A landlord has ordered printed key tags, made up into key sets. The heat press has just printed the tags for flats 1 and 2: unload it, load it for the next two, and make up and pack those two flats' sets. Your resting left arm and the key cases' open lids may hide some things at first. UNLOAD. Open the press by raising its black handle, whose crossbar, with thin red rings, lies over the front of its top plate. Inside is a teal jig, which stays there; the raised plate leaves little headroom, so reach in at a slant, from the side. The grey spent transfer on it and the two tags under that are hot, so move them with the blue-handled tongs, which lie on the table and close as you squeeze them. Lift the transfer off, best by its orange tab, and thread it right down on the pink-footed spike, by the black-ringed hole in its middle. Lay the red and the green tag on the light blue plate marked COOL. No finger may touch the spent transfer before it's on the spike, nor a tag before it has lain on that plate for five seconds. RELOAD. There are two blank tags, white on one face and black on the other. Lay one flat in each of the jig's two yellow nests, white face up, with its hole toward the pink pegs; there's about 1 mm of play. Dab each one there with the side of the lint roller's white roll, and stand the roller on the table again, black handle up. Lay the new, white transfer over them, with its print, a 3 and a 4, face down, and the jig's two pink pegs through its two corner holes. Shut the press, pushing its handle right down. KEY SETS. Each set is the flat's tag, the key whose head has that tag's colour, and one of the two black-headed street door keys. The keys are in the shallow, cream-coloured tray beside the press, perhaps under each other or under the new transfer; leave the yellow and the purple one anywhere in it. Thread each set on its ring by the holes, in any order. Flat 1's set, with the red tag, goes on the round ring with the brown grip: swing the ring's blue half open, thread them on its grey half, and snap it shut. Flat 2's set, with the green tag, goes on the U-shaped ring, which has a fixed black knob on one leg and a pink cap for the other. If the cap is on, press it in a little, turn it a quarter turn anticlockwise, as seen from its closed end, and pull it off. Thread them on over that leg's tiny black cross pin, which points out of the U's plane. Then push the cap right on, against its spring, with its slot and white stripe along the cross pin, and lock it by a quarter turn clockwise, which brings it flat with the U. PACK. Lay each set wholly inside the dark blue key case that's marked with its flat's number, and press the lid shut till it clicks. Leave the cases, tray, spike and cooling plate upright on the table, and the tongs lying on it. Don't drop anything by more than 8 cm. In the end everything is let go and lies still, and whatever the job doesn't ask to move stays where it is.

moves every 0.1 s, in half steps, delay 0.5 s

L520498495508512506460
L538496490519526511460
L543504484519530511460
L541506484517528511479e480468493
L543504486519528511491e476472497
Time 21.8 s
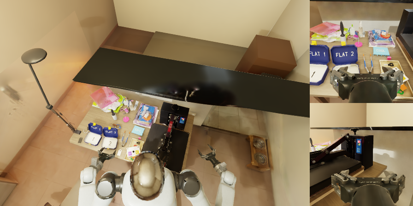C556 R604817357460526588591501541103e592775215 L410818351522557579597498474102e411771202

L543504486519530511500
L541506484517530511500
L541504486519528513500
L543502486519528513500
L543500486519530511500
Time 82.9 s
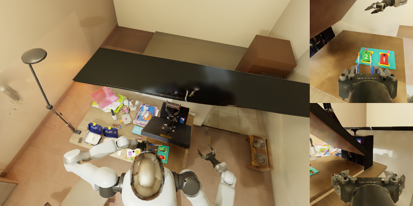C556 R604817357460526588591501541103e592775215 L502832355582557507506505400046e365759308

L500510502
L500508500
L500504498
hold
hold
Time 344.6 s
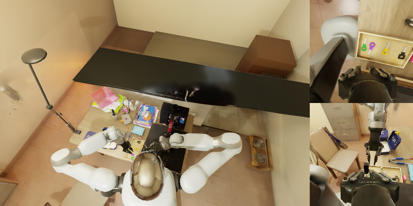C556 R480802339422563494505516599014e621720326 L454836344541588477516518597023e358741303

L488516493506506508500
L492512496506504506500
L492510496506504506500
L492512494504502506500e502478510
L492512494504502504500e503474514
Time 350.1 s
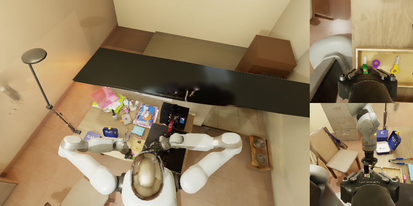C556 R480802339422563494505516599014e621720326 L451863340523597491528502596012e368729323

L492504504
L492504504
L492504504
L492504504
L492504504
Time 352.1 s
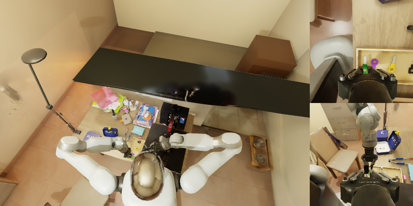C556 R480802339422563494505516599014e621720326 L450855341522597491527503596012e366725320

L535396532495498486490
L537396530495498486490
L541398532495498486490e500494496
L545398526495498484490e502498502
L557408521495496484490
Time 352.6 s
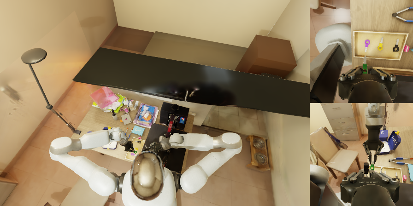C556 R480802339422563494505516599014e621720326 L458831345533593485526506596012e363716315

L565418517493498486490
L544460504498500494490
L516498499
L508512490
L506512490
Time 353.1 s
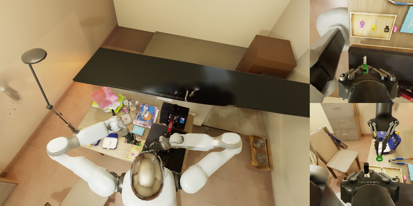C556 R480802339422563494505516599014e621720326 L470802352547586481524509597012e363713314

L508510490498502498490
L508510490
L508510492
L506506494
L504502494
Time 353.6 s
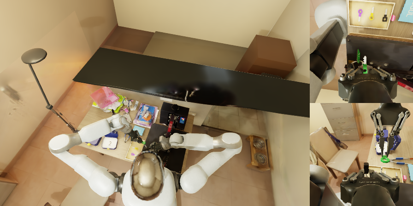C556 R480802339422563494505516599014e621720326 L478796353551584480523509597012e366711317

L502500496
L502500496
L502500496
L502500496
hold
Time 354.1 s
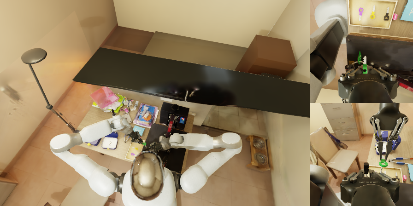C556 R480802339422563494505516599014e621720326 L479798352551583479524509597012e366712318

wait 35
L496504500500500502490
L492510498500500504490
L494512498
L498512498
L500512500
L502512498
L502512500
L502512498
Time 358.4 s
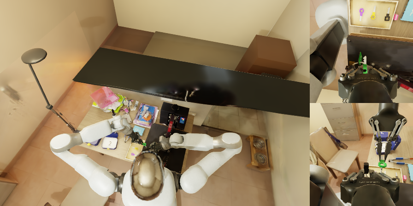C556 R480802339422563494505516599014e621720326 L479799351551584479524510597012e366712318

L502516498
L502518498
L504520496
L504520496
L504518496492502500490
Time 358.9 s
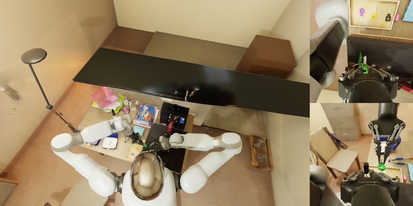C556 R480802339422563494505516599014e621720326 L480801351550584479524510597012e367713320

L502518498488504501490
L500512504492500500490
L500510502486502503490
L500510500478506501490e532496539
L500510502476506501490
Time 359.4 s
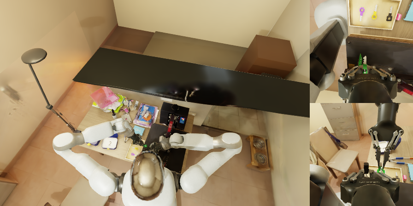C556 R480803339422563494505516598014e621720326 L481806350550584478525511596012e368714322

L498510500476506501490
L500510500478506501490
L500510500476506501490
L500506502486504501490
L498504506
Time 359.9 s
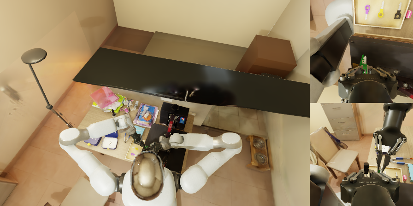C556 R480803339422563494505516598014e621720326 L482808349549580464529525592012e374714329

L496502504
hold
hold
hold
L498500502500498500514
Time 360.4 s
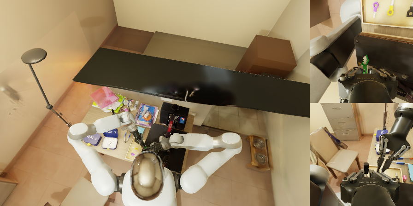C556 R480803339422563494505516599014e621720326 L482810348546572448534540585012e381716337

L498500502500498500513
L500500500500500500510
hold
hold
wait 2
L491488520
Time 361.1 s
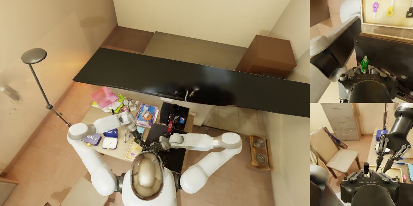C556 R480803339422563494505516599014e621720326 L482810348546572448533540585022e381716337

L480474543502498500500
L473492557510496504500
L470516553514496507500
L472536541514498509500
L472546535516498509500
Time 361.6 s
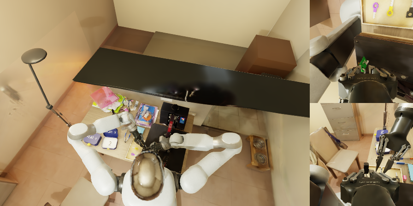C556 R480803339422563494505516599014e621720326 L482810348546572448534540585023e381716337

L473550531516498509500
L473550527516498509500
L473550527516498509500
L473550527514498509500
L473550527514498509500
